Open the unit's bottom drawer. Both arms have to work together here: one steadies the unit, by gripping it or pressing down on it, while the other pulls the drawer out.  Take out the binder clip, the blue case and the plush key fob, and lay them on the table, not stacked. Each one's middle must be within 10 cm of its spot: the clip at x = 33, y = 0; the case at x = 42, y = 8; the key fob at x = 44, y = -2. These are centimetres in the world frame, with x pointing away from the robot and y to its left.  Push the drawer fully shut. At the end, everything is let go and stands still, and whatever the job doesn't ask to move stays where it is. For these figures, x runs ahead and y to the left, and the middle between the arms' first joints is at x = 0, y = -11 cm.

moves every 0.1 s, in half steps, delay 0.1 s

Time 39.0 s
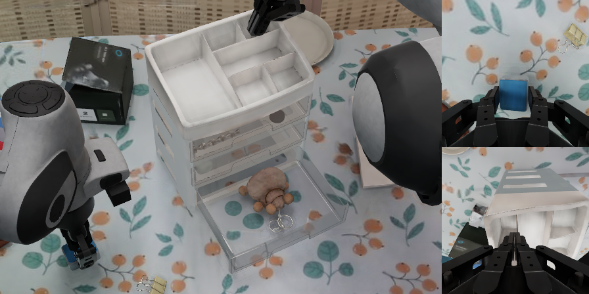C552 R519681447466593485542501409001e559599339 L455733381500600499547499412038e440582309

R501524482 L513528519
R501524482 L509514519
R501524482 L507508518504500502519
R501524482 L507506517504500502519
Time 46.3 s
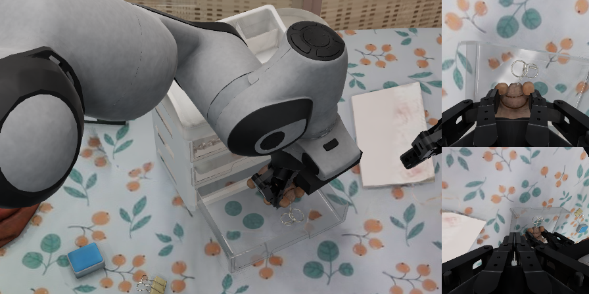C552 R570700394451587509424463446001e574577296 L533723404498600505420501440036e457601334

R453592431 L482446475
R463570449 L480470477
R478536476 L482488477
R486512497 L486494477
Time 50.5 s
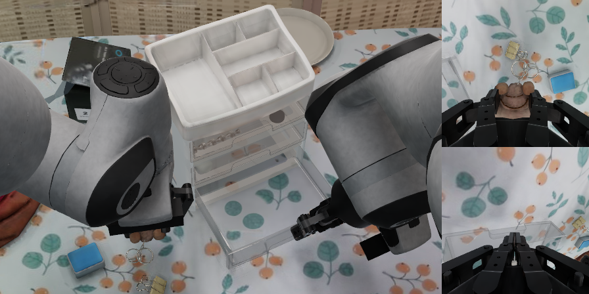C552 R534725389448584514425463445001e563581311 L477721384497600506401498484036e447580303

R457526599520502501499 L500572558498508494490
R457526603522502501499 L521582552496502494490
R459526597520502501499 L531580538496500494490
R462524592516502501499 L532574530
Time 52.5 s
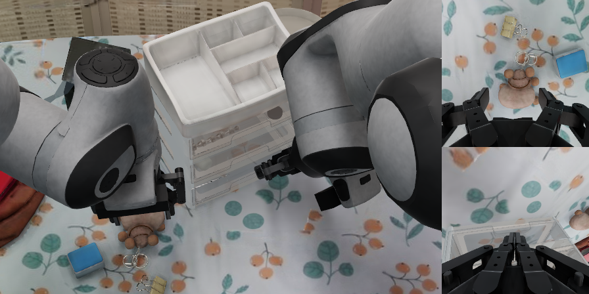C552 R523725414445578530426471440001e559588324 L477724392503600505401504486067e441584311

R608358439 L447408476499504508500
R620350440 L455426479499504510500
R638372439 L477452482499504508500
R651398438496500504499 L493472487500504506500
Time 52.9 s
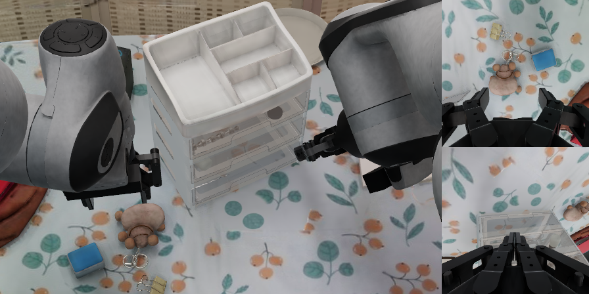C552 R539707411447579531425473440001e566580308 L469711390501600506401502486067e450578296

R630432441494500504499 L505486492
R602458447494500504499 L508494495
R555480458492500501499 L510494497
R518496465492498501499 L512494499
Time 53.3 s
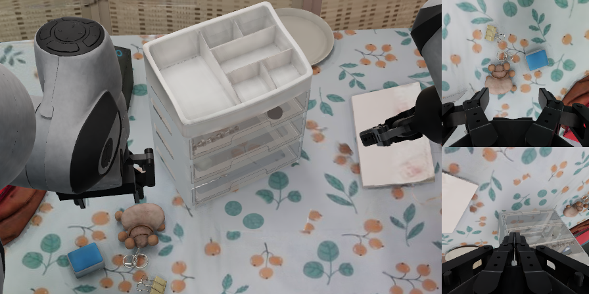C552 R561694406446577533425473440001e572577295 L468709389499600507401500487067e453578292

R500504470492498501499 L512494501
R496506472492498501499 L512492501
R498506474492498499499 L512492501
R498504474492500499499 L512492501
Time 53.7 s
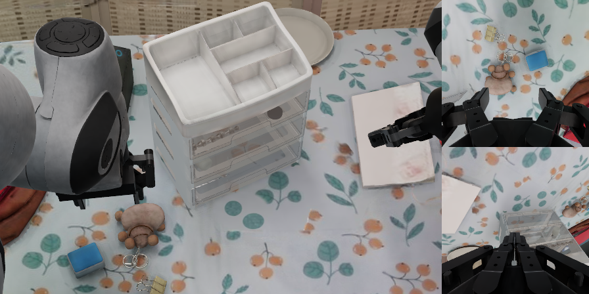C552 R561694406445577532425472440001e572577294 L468710389499600507401500487067e453578292

R498504476492500499499 L512492501
R498504476494500500499 L512492501
R498504476494500500499 L512492501
R498504476494498500499 L510492503
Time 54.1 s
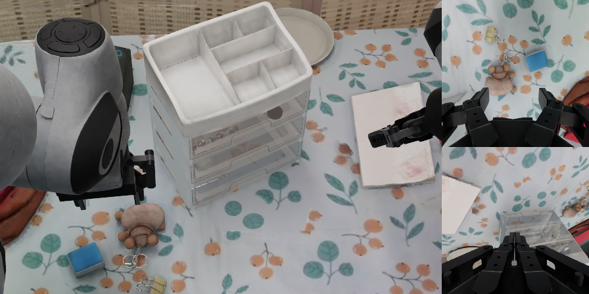C552 R561694406445578532425472440001e572577294 L468709388499600506401500487067e453578292

R498504476494500500499 L508494505
R498504476494498500499 L506496504
R498504476494500500499 L504500502
R498504476494498500499 L504500502
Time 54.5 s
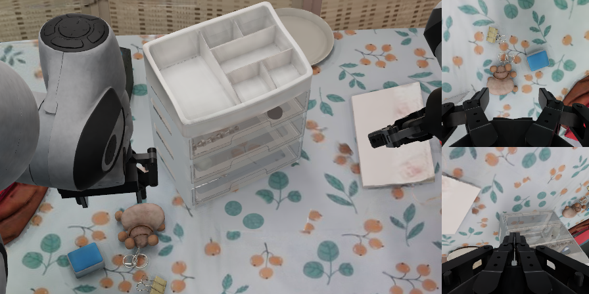C552 R561694406445578532425472440001e572577294 L469708389499600506401499488067e453578292

R498504476494500500499 L504500502
R498504476494498500499 L504500502
R498504476494498500499 L504500502
R498504476494500500499 L504500502
R498504476494500500499
R498504476494498500499
R498504476494500500499
R498504476494500500499
R498504476494498500499
R498502476494498500499
R497502478494500500499
R497502478494500500499
R497502478494500500499
R497502478494500500499
R497502478494500500499
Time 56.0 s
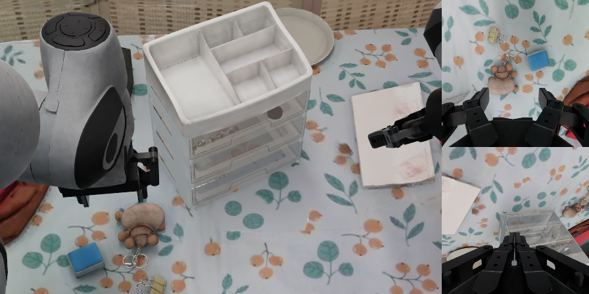C552 R561694405446578531425472440001e572577293 L469708389499600506401500488067e453578292

R497502478
R499500484
R501498488
R502498494
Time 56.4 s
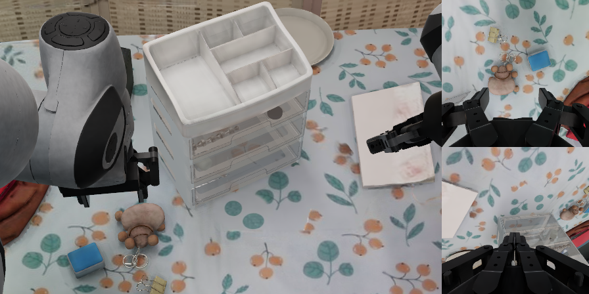C552 R560695403446578530425471441001e572576292 L469709389499600505401500488067e453578292

R504500496
R504500496
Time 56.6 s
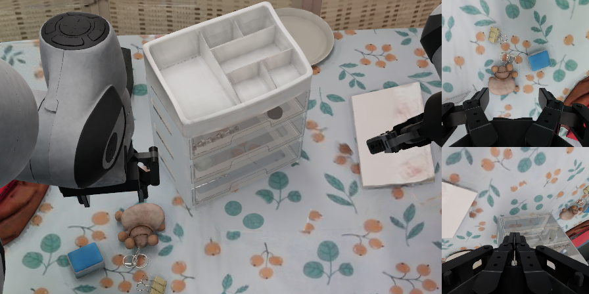C552 R560694403446578530425471441001e572576292 L469709389499600505401500488067e453578292

done
